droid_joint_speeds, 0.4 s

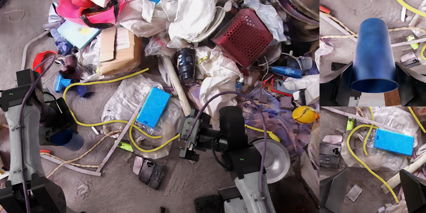R joints 1 51 41 -36 -47 -48, 230 -117 169, 45 75 -49, 89 -43 17, 86. L joints 5 105 94 -82 4 -15, 293 239 141, -5 -7 -100, 35 -93 4, 67. Camera 60 -18 1040, 29 -5 -96, -18 -98 0

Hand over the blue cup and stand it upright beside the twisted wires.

[0.00, 0.02, 0.01, -0.03, 0.00, -0.03, 0.00, 0.00, 0.00, -0.19, 0.20, 0.00, 0.00, 0.40]
